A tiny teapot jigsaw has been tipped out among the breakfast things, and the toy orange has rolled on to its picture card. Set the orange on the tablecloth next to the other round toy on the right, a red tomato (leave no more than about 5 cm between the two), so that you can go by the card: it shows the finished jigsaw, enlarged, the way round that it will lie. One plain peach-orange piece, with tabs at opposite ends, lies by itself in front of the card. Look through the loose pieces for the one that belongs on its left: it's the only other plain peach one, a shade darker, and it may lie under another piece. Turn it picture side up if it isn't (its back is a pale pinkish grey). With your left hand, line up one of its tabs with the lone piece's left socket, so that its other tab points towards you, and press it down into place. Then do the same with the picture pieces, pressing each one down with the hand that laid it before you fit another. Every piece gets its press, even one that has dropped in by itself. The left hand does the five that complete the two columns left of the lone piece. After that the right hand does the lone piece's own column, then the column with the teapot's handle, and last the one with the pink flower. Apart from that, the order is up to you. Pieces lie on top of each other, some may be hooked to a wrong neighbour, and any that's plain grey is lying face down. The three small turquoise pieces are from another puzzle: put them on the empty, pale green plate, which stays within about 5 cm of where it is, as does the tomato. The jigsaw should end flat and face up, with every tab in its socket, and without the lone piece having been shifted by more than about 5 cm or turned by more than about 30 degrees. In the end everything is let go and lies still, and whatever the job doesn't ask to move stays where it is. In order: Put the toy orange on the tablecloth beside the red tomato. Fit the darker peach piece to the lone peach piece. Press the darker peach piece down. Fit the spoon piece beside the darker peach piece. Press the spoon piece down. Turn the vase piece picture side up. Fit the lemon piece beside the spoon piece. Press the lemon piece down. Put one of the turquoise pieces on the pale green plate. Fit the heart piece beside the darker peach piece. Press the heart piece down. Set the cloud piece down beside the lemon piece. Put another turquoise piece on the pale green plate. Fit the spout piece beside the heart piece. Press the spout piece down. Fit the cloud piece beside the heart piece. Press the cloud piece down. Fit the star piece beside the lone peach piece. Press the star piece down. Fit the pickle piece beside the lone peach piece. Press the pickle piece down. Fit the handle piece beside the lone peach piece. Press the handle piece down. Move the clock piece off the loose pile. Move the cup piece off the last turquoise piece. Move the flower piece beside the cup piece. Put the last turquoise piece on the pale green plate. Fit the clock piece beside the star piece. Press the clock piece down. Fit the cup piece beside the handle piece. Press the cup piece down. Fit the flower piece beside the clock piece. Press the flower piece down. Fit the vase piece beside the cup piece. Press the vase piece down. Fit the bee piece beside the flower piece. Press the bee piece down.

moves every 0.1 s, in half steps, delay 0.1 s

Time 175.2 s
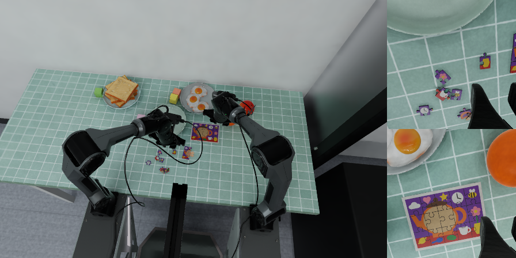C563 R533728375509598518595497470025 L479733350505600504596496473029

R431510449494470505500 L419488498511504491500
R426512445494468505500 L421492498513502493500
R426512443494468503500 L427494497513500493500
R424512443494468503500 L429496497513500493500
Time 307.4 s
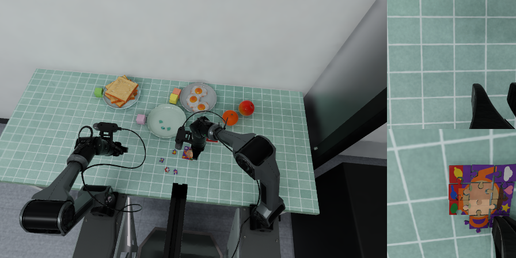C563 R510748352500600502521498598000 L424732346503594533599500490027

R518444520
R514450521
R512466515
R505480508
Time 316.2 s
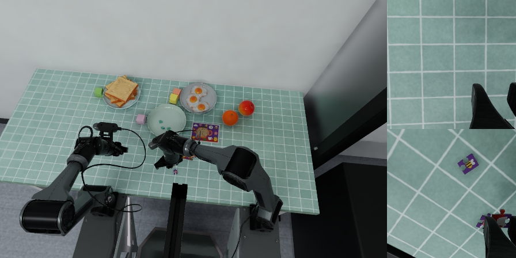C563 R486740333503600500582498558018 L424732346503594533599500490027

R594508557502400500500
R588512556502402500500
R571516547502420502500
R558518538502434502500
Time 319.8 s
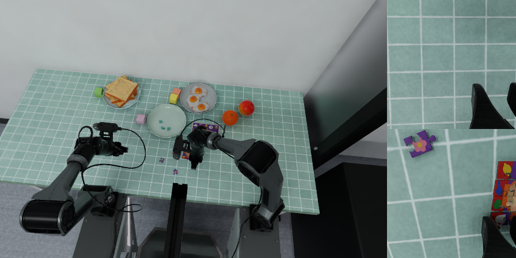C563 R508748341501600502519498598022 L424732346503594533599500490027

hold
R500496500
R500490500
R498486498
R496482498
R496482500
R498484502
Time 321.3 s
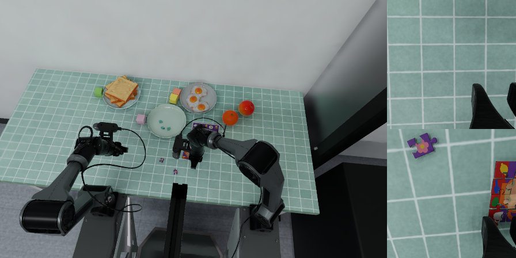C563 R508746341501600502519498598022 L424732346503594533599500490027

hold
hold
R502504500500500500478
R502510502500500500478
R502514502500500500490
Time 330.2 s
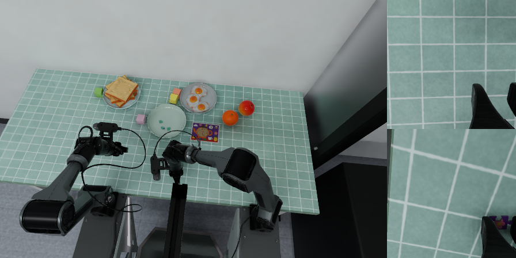C563 R487749327501600502485499599023 L424732346503594533599500490027

R496452504
R494464505
R494474505
R494478505
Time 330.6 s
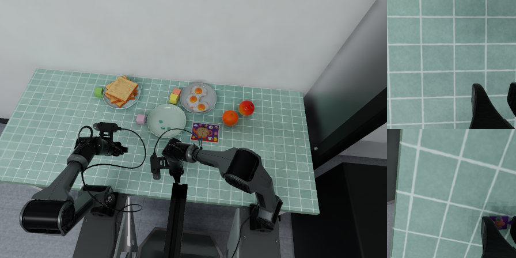C563 R488745327502600501485499599023 L424732346503594533599500490027

R494476505
R494476505
R494480505
R496488502
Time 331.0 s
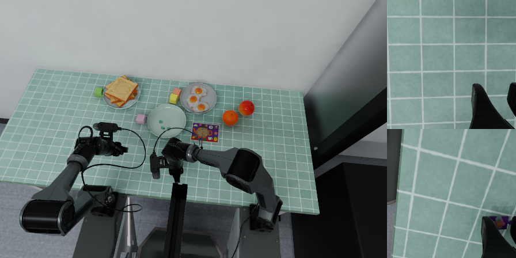C563 R487743327501600502485498599023 L424732346503594533599500490027

R498496502
hold
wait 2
R518494516500506500500
R538488534500514500500
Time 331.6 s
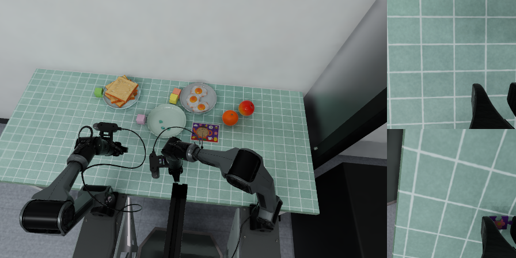C563 R487742327500600502485498599023 L424732346503594533599500490027

R557488551500520498500
R570496559500524498500
R576502559498526496500
R576506559498526498500
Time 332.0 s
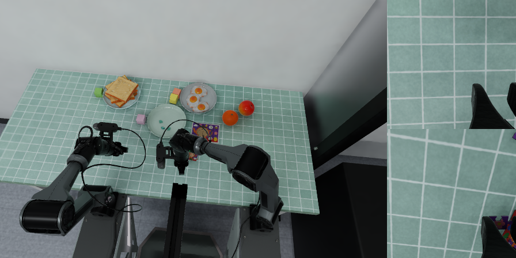C563 R494740335500600502496498600023 L424732346503594533599500490027

R572508559500524498500
R566508554500522498500
R550508541500516498500
R542510534500514500500
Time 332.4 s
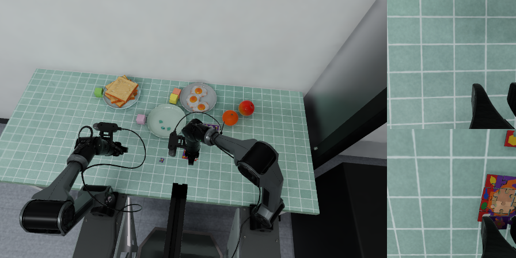C563 R505740344501600501510499599023 L424732346503594533599500490027

R537514528500510500500
R533514527500510500500
R528514523500508500500
R522514518500506500500
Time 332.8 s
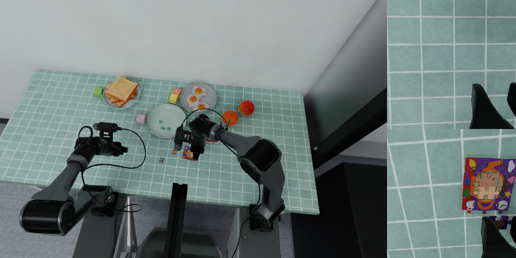C563 R510740348501600501516499599023 L424732346503594533599500490027

R515518509
R510522499
R506524495
R505526493
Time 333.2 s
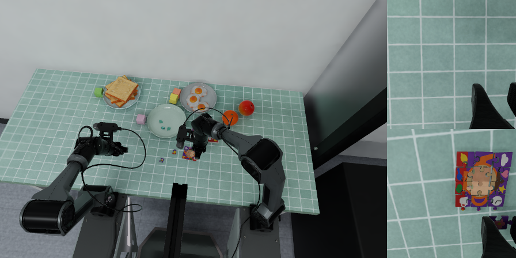C563 R512741350501600501518499598023 L424732346503594533599500490027

R505526491
R503524494
R502518496
R502514498
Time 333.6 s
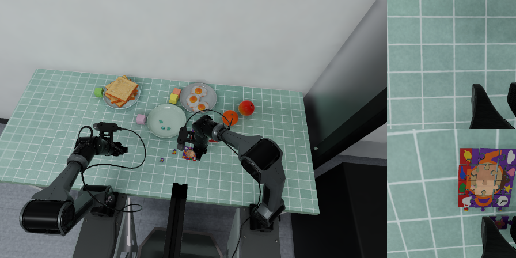C563 R512743349501600501518499598023 L424732346503594533599500490027

R502514498
R502514498
R504514498
R504512498
R502510498
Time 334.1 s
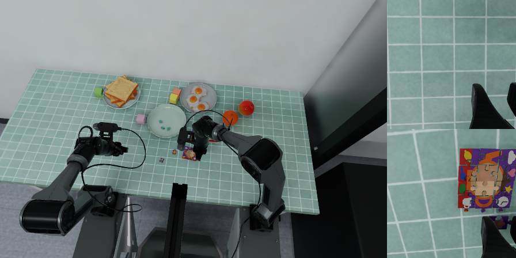C563 R512744349501600501518498598023 L424732346503594533599500490027

R500506498
hold
hold
hold
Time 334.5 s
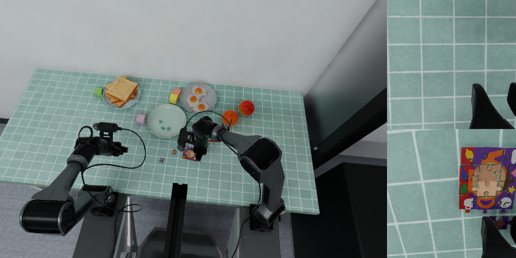C563 R513745349501600501518499598023 L424732346503594533599500490027

R502506496
R501510494
R501510494
R499510492
R499512492
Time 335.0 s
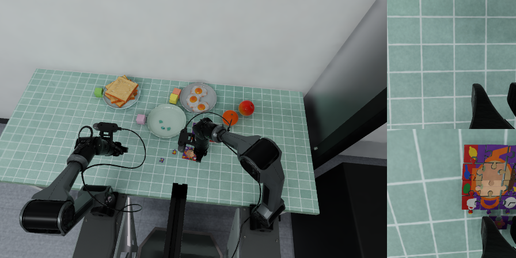C563 R513746348501600501519499598023 L424732346503594533599500490027

R499512492
R499512494
R500508496
R500504498
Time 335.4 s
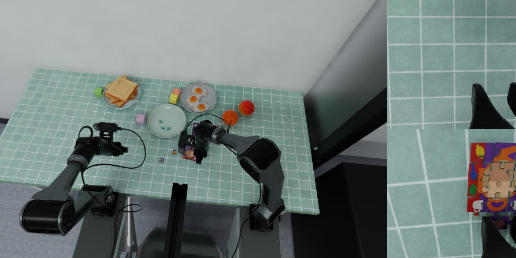C563 R513748347501600501519499598023 L424732346503594533599500490027

hold
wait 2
R498494498
R498490498
R497482506
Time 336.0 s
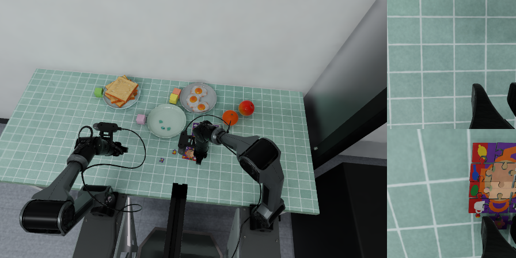C563 R513748346501600501519499598023 L424732346503594533599500490027

R498474516
R497480514
R498492504
R504502498
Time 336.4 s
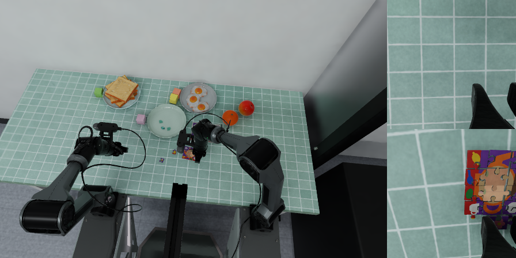C563 R512746347501600502519498598023 L424732346503594533599500490027

R504506496
R505510491
R503510494
R502506498
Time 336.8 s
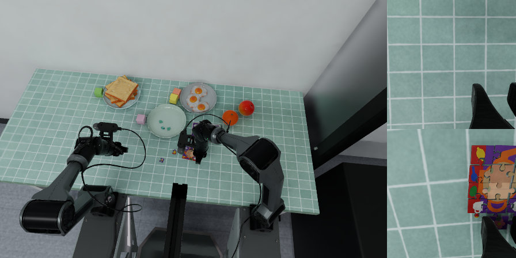C563 R513748346501600501519499598023 L424732346503594533599500490027

hold
hold
hold
R500500500500500500505
R500500500502500500505
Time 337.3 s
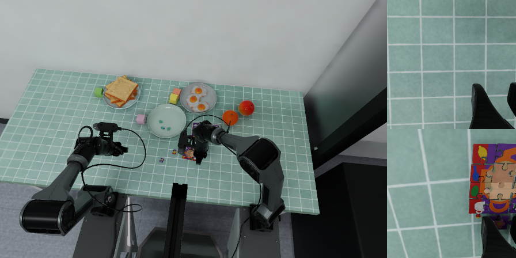C563 R513748346501600501519499598023 L424732346503594533599500490027

hold
hold
hold
hold
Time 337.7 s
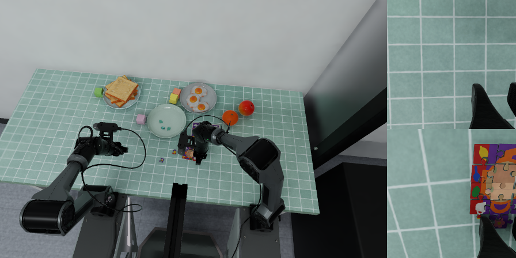C563 R513748346501600502519498598027 L424732346503594533599500490027

R500492500
R500488500
R502484496
R501480494
R502480496
R504486496
R504490496
R504492496
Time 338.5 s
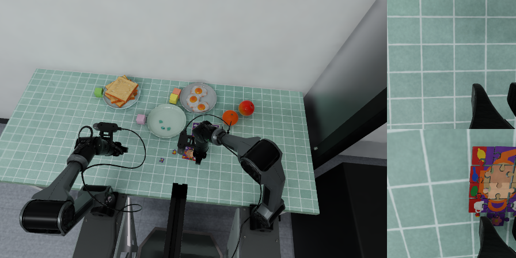C563 R512747346500600503519497598027 L424732346503594533599500490027

R504492496
R504492496
R504494498
R502496498
hold
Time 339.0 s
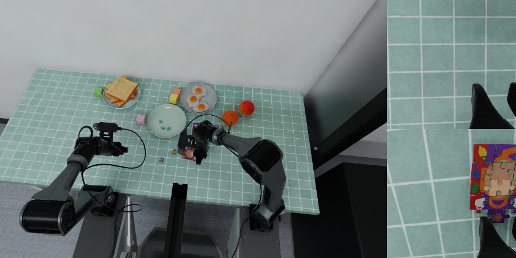C563 R513746346501600502519498598027 L424732346503594533599500490027

hold
hold
hold
R500506502500500500473
R502510502500500500473
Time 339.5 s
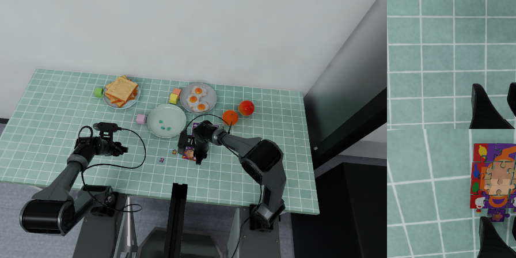C563 R513746346501600502519498598020 L424732346503594533599500490027

R502514502500500500486
R500516502
R500518502
R498520504
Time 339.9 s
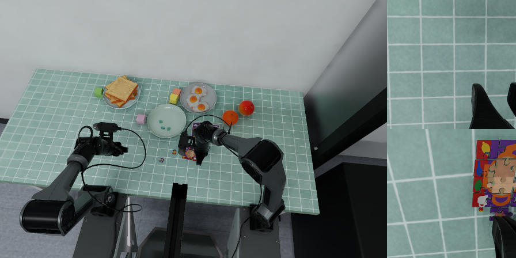C563 R513746345501600502519498598000 L424732346503594533599500490027

R500526504
R500528502
R500530502
R500524502
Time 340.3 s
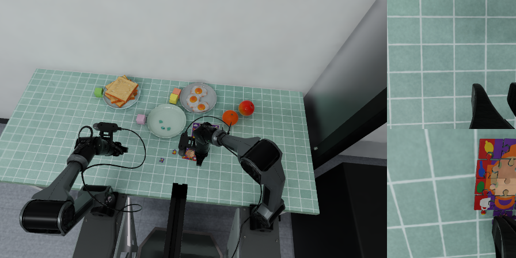C563 R514748345501600502519498598000 L424732346503594533599500490027

R500520502
R500518502
R500518502
R500520502
R500520502
R498518502
R498518502
R500518502
R500518502
R500518502
R498518502
R500518502
R500518502
R500508500
R500498500
R500486500
R500476500
R509460511
R516444523
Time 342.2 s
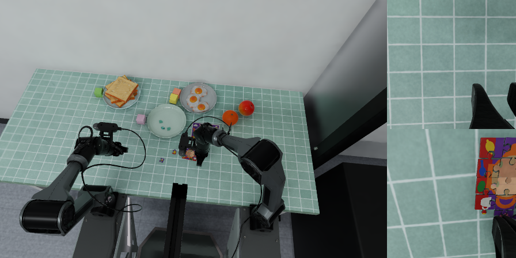C563 R514747345501600502519498598000 L424732346503594533599500490027

R510452523
R508468517
R503484510
R501488508
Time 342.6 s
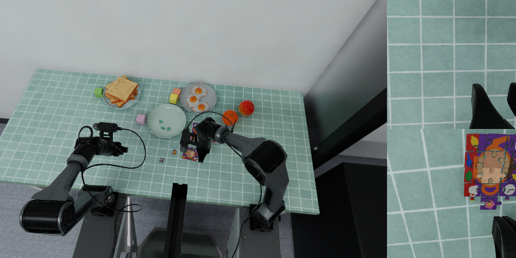C563 R515742347502600502519498598000 L424732346503594533599500490027

R501488508
R501488508
R499490506
R498492504
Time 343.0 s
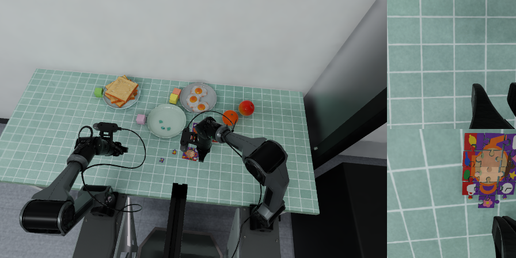C563 R515742347501600502519498598000 L424732346503594533599500490027

R498496502
hold
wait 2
R476496504500500500530
R455492509500500500530
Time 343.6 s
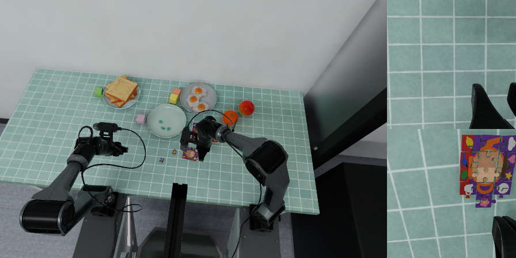C563 R515741348501600502518498598004 L424732346503594533599500490027

R431494511498500500521
R418504508
R420510506
R418514504
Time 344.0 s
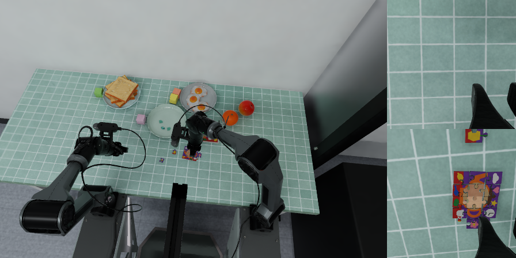C563 R505738352500600504517497598029 L424732346503594533599500490027

R420516504
R426516503
R446516499
R455518496
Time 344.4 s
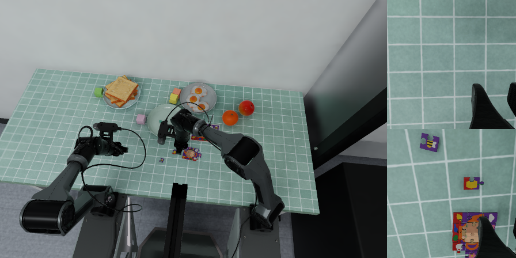C563 R492739354500600503518497598029 L424732346503594533599500490027

R461520496
R463520496
R467518495
R477516494
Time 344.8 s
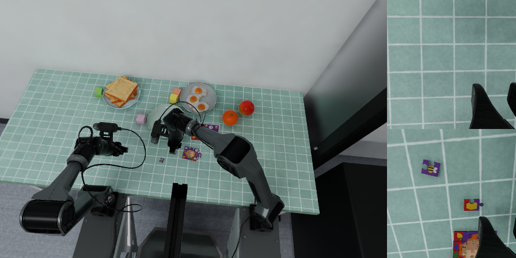C563 R486740355500600503518497598029 L424732346503594533599500490027

R487520489
R494524484
R496526484
R498530482
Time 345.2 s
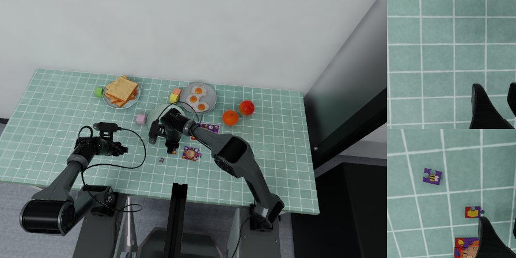C563 R485741355501600502518497598029 L424732346503594533599500490027

R498532482
R497526486
R495520488
R495516490
